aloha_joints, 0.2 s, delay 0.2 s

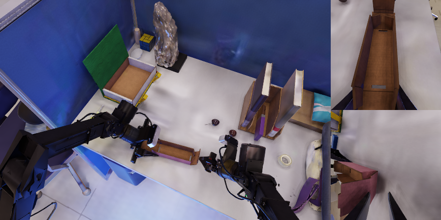R joints 5 110 64 -11 -38 19, 418 -150 32, 33 66 -67, 11 -73 -67, 28. L joints -16 133 94 -26 48 62, 429 19 10, -1 -82 -58, -100 2 0, 49. Camera 166 -77 747, 50 13 -86, 24 -97 0
[-0.274, 2.314, 1.632, -0.452, 0.846, 1.083, 0.56, 0.083, 1.924, 1.120, -0.191, -0.662, 0.325, 0.31]

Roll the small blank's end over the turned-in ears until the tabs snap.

[-0.276, 2.311, 1.624, -0.446, 0.848, 1.079, 0.45, 0.156, 1.890, 1.109, -0.131, -0.597, 0.563, 0.30]
